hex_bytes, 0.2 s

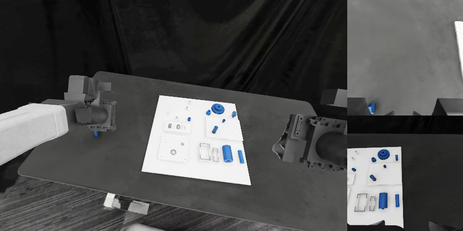R 310 331 154, 11 71 69, 99 -1 -15, 74. L -214 477 305, 2 80 60, 100 0 -3, 31. Camera 548, 4 79 61, 100 -5 0

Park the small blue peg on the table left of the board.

8008008008008008000008BFAE889970F8109277CE
